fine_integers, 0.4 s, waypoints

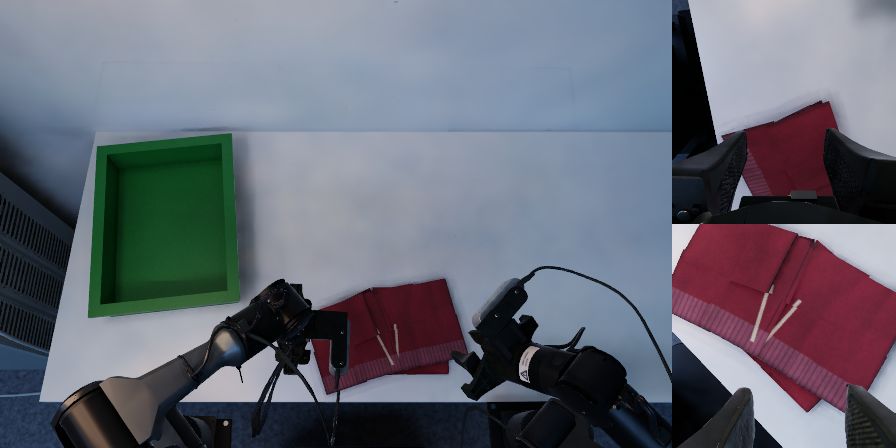R 123 -159 240, 30 40 -87, 70 -71 -8, 37. L 161 107 129, 1 0 -100, 100 -6 1, 55. Camera 7 42 1063, 36 -1 -93, -2 -100 0
12337,-15950,23995,-26036,-10351,-6446,3692,16144,10670,12915,22833,21490,25,5512

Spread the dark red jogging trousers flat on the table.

12654,-15967,23206,-26062,-11028,-6260,5192,15916,10275,12564,22686,21667,36,4558
